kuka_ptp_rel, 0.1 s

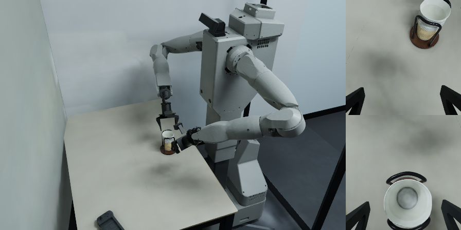R joints -59 -48 93 121 -58 -43 2, 389 31 160, 10 58 -81, 98 -22 -3, 88. L joints 36 85 -67 -123 45 19 29, 406 243 196, 22 -63 -75, -95 -32 0, 89. Camera 909 1486 1315, -29 -77 -56, -94 35 0

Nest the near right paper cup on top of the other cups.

R: PTP_REL {A1 -0.73, A2 -2.21, A3 -0.50, A4 2.06, A5 -0.65, A6 -0.04, A7 0.15}
R: GRIP(90.0)
L: GRIP(89.7)
